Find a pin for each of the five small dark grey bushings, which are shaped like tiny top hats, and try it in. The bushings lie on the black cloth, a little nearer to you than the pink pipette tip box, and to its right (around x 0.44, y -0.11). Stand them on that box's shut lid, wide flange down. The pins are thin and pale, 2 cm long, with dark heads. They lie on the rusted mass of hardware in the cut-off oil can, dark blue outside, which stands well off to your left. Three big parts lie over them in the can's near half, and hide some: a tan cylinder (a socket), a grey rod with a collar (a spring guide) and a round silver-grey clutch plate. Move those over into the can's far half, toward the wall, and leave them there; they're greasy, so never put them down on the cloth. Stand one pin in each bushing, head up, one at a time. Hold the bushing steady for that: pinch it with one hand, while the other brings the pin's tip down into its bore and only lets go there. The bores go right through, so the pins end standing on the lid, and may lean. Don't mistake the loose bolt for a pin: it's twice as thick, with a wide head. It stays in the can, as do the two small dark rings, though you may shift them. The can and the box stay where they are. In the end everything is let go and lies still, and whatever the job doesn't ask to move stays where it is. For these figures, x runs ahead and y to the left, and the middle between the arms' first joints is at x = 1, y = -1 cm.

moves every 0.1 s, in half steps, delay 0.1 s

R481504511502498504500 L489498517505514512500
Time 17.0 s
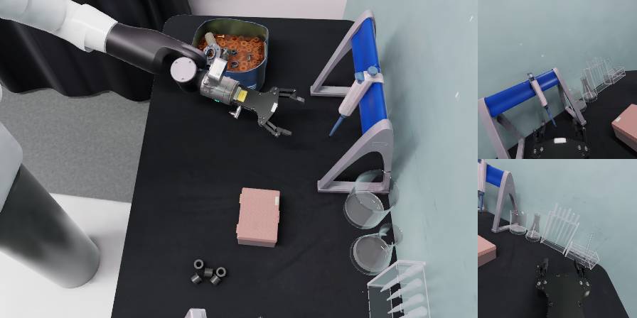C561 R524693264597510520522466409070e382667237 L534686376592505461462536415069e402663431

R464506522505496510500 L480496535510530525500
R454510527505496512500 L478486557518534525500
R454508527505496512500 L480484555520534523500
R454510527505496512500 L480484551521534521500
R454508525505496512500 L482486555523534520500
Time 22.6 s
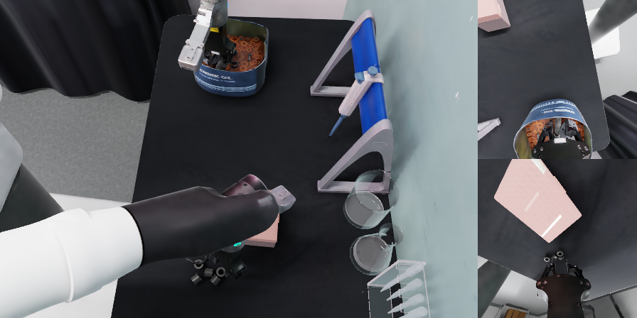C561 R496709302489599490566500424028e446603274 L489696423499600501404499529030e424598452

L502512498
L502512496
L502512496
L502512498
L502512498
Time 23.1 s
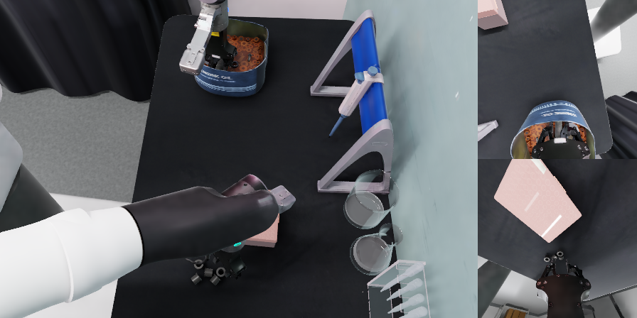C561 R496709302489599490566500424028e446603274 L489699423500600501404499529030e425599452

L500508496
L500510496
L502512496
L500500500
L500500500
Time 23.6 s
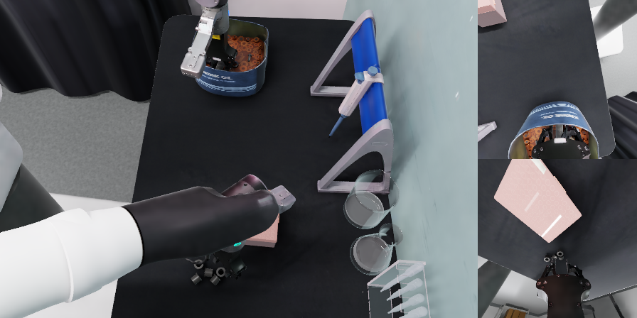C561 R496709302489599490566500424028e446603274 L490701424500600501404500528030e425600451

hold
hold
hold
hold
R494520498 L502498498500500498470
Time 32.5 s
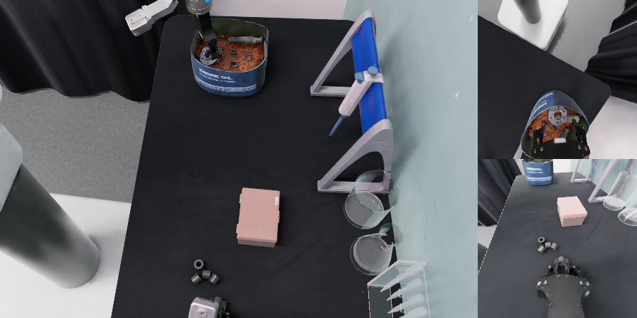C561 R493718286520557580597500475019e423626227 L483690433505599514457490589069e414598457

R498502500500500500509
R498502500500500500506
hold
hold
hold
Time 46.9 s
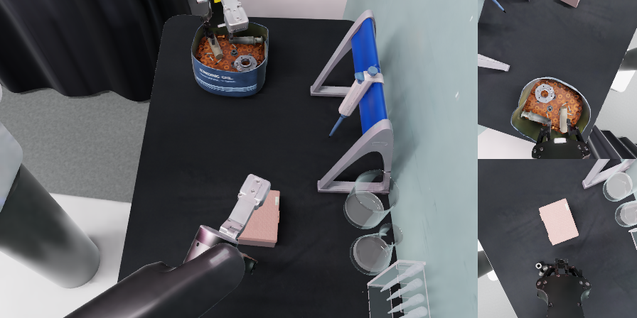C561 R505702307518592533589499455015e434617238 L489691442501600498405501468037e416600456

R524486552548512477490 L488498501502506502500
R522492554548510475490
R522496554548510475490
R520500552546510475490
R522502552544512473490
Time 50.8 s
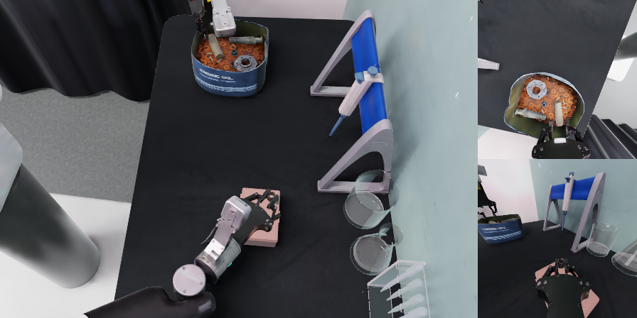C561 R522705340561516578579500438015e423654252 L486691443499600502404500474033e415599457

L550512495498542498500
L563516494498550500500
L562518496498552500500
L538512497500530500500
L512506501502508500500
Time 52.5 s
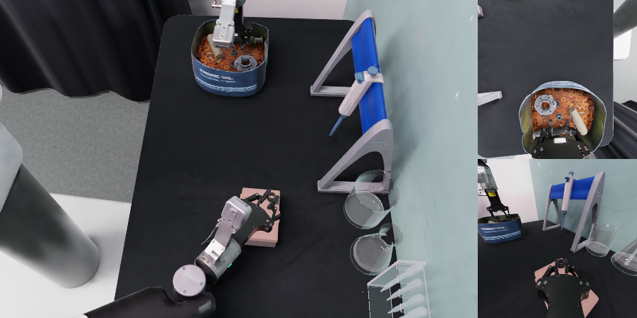C561 R522705340561516577579500438015e423654252 L499698440501600500401501511033e428600450

L498514498
L500516500
L500516500
L498514500
L498512500
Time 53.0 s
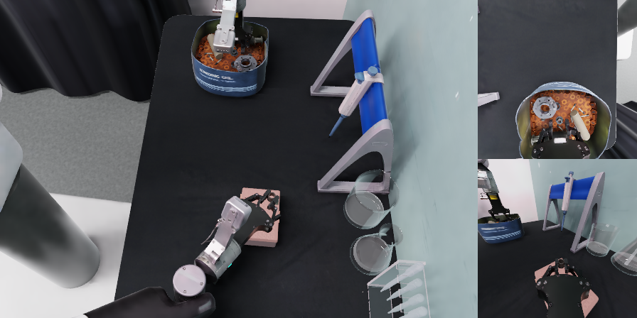C561 R522705340561516577579500438015e423654252 L499701440501600500401501511033e429601449

L498512500
L498512500
L498512500
L500500500
L500500500
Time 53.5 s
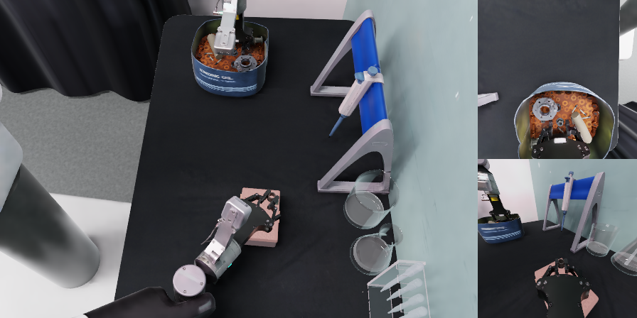C561 R522705340561516577579500438015e423654252 L500702440501600500401501511033e429601449

L498498500
hold
L498500500500500500468
L500502500500500500468
L500502500500498500480
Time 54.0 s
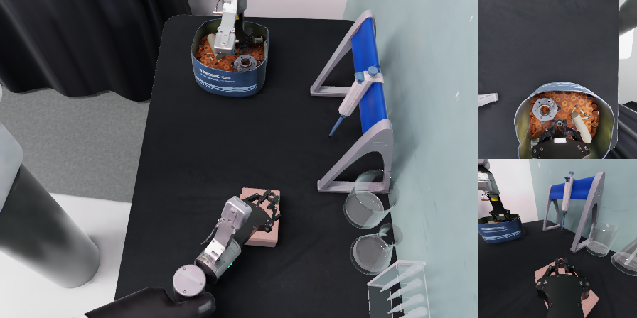C561 R522705340561516577579500438015e423654252 L500702440501600500401501511019e429601449

L500502500500498500484
L500494500500500500484
L500488500500500500484
L500478500
L500472500
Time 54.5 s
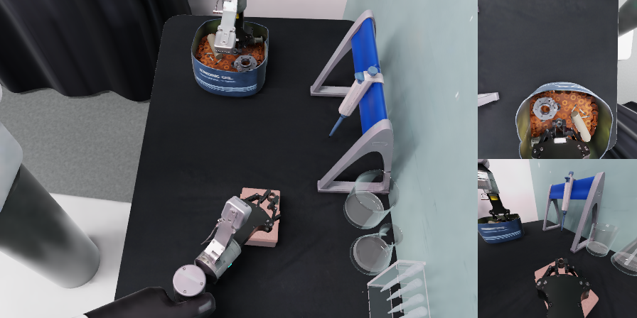C561 R522705340561516577579500438015e423654252 L499701440500600500401500511017e429601449

L502480500
L502492500
hold
hold
L481488461
L463478421
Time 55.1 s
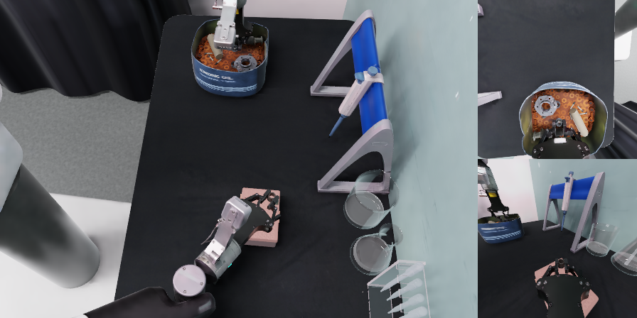C561 R522705340561516577579500438015e423654252 L499698439500600500400500510017e428600449

L466498415
L478522436
L488530467
L493528485
L498518498
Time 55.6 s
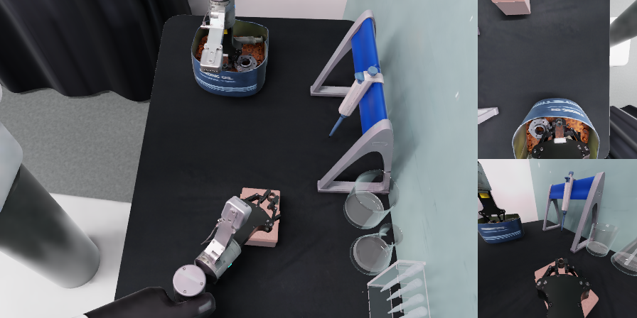C561 R522705340561516577579500438015e423654252 L493700425501600500401501511017e427599450

L498512500
L500506498500500502514
L500504498500500502508
L498502500500500502506
hold
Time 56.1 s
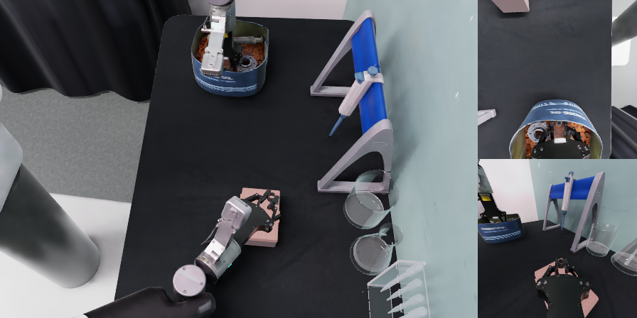C561 R522705340561516577579500438015e423654252 L493702425500600500401500511025e428600450

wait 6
L502470500500510500500
L504438502500518500500
L512446505500534496500
L514472507500548496500
L507490511500554500500
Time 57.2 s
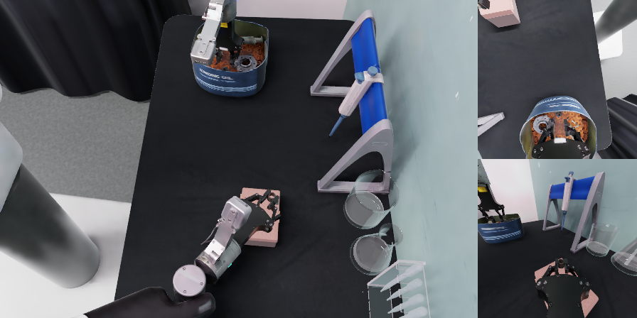C561 R522705340561516577579500438015e423654252 L494694425500600500404500529025e426597450

L509492513500554500500
L511494511500556498500
L513496511500558498500
L511498511500558498494
L511498511500556498494
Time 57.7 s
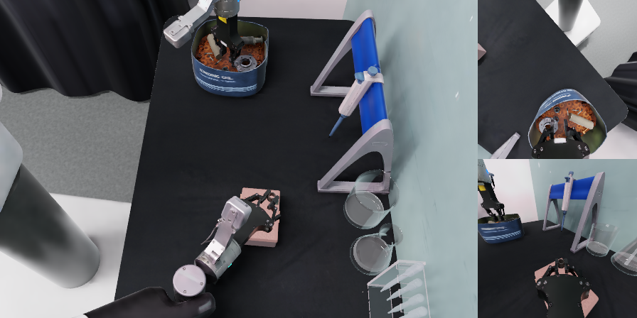C561 R522705340561516577579500438015e423654252 L496693428500600500432500573024e427597450

L509498509500556500495
L509498509500558500500
L509498509500556500500
L509498509500556500500
L510498507500558500500
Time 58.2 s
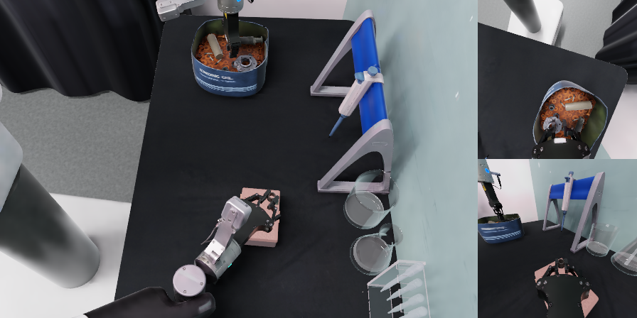C561 R522705340561516577579500438015e423654252 L498693430500600500479500598019e429597449

L508498505498556500500
L508500505498556500500
L508500507498556500500
L507496511502562502495
L507494511500566502495e513470483
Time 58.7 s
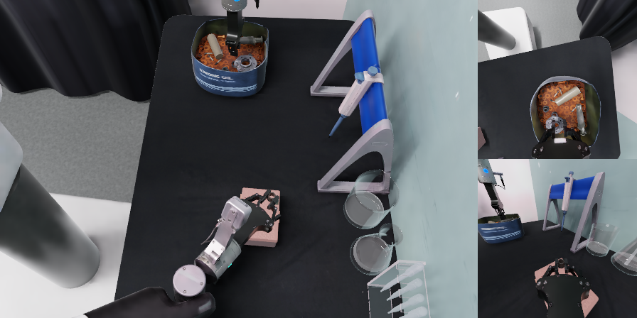C561 R522705340561516577579500438015e423654252 L500693432501600500526500596018e430598447

L507494511500572502495e513468483
L503494514502572502500
L503494514502566502500
L507494513502560500500
L509494513502558500500e500506502
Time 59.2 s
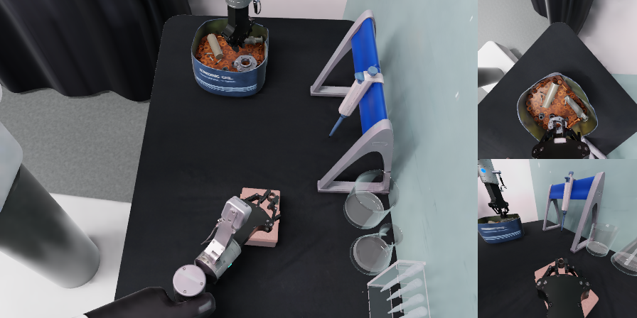C561 R522705340561516577579500438015e423654252 L502693434500600500575500566013e433592444

L509496511500558500500e498512504
L504500502496532500500
L500500502500508500500
hold
hold
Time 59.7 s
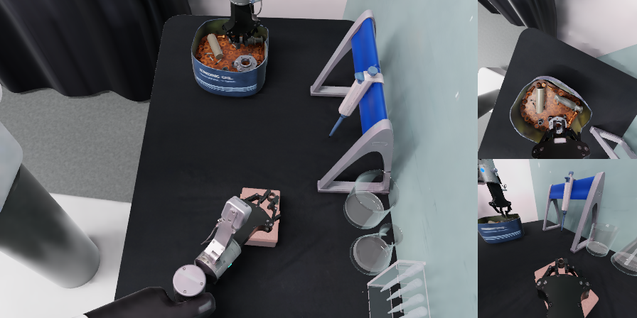C561 R522705340561516577579500438015e423654252 L504692436500600500591500541013e433593444

hold
L492500497500478500500
L486500495502452502500
L485498491500444502500
L487500489500446500500
L485502489500444500500
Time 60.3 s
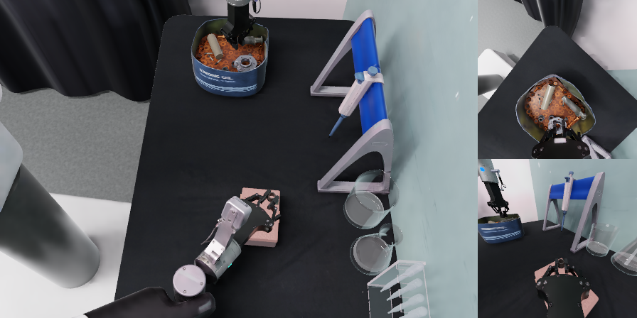C561 R522705340561516577579500438015e423654252 L502692435499600501574500568013e432594445

L483500487500444502500
L483500489500444502500
L483502489500444502500
L482500493500444502500
L484496497502440502500
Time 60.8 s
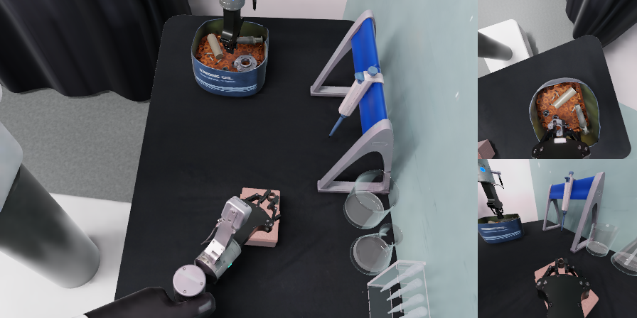C561 R522705340561516577579500438015e423654252 L498692432498600500533501594013e430596448

L480496497502434504500
L478498494502430504500
L476496496502428504500
L476496496502428506500
L480496499502434504500e479514519
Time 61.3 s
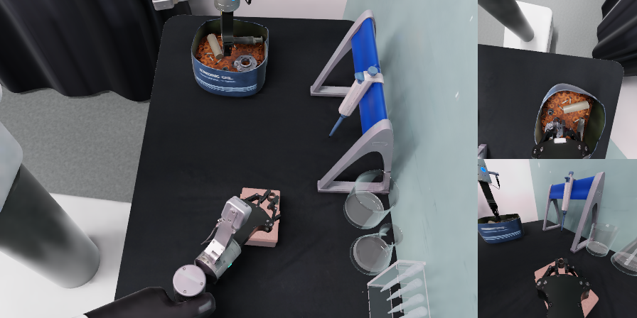C561 R522705340561516577579500438015e423654252 L494692430496600498482502598013e429592448

L484496499502442502500e472532526
L483500487496442502500
L483502489498444502500
L485500491498444502500
L485498491498444502500e475520520
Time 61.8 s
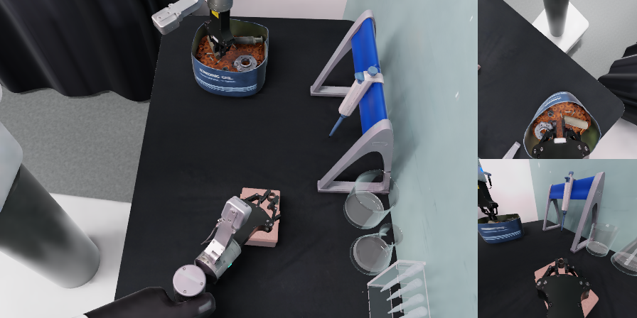C561 R522705340561516577579500438015e423654252 L490692429495600496433500575013e424594451

L490498495500468500500e481520515
L496502494498492500500
hold
hold
hold
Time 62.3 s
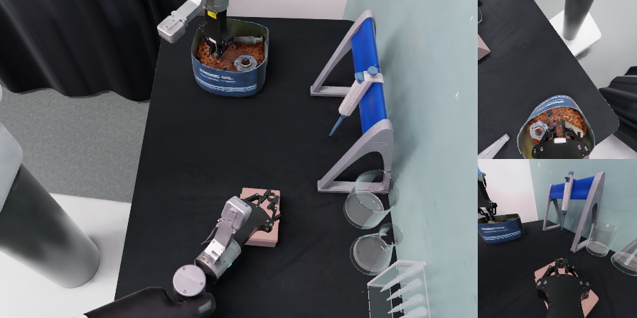C561 R522705340561516577579500438015e423654252 L488692428495600495421499561013e422597453

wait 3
L498504498
L498510498
L496512498
L496514500
L494516500
L494514500
L494514500500502500500
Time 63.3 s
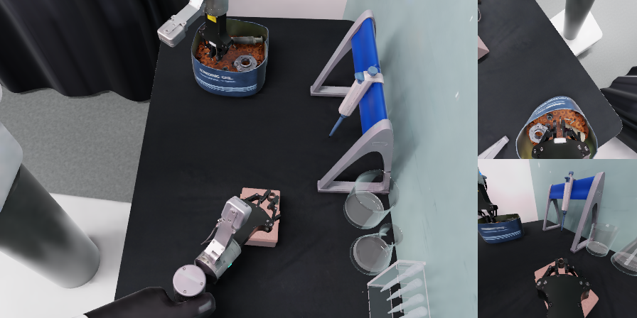C561 R522705340561516577579500438015e423654252 L488695428496600494421500561013e422597453

L494516500
L492514499
L494514500
L496516500
L494514502
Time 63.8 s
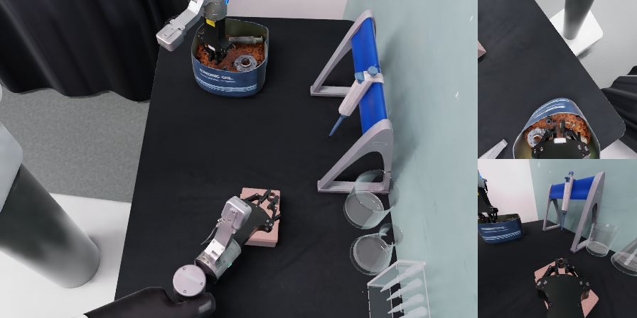C561 R522705340561516577579500438015e423654252 L487698427496600494421501562013e422598453

L496514502e498512502
L498516502
L496512502
L498510504
L502508502
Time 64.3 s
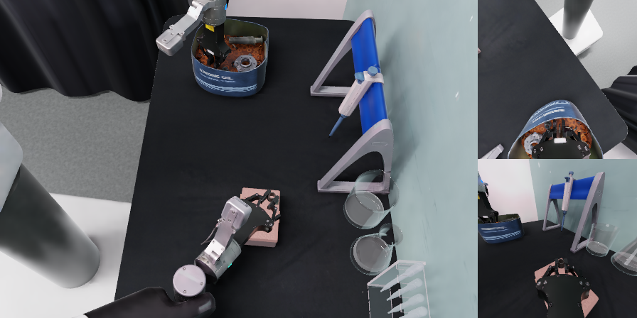C561 R522705340561516577579500438015e423654252 L486701427496600494421500562013e423600453

L500508502
L500508502
L500508502
L500508502
L498508502
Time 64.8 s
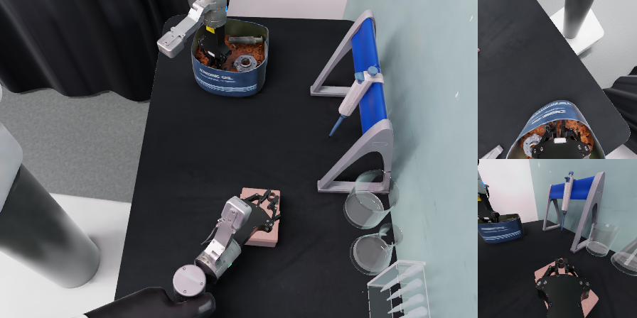C561 R522705340561516577579500438015e423654252 L487702427496600494421500561013e423600453

L498508502
L498508502
L500508502
L500500500
L500500500
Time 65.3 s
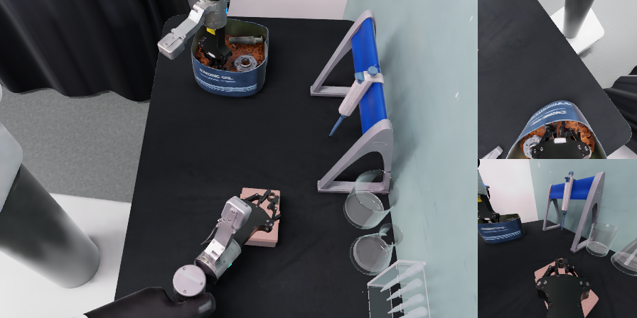C561 R522705340561516577579500438015e423654252 L487703427496600494421500562012e423600453

L498498500
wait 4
L498500502
L496500504
L496500506
L498498506
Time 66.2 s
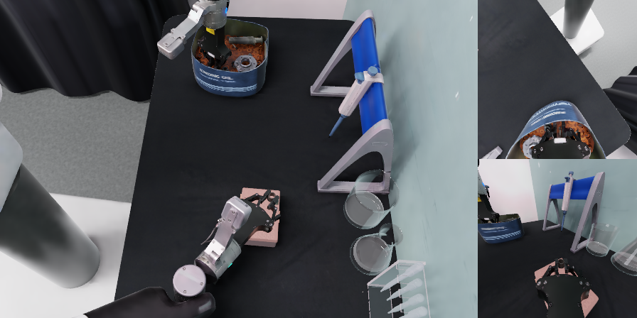C561 R522705340561516577579500438015e423654252 L486703427496600494421500561012e423600453

L501500508
L505502510
L505502508
L502504502
hold
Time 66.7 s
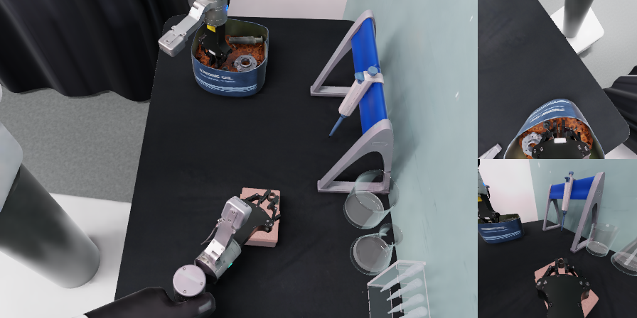C561 R522705340561516577578500438015e423654252 L487703429496600494421500561012e423600453

hold
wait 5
L500500500500500500488
L500502500500500500488
L500502500500500500495
hold
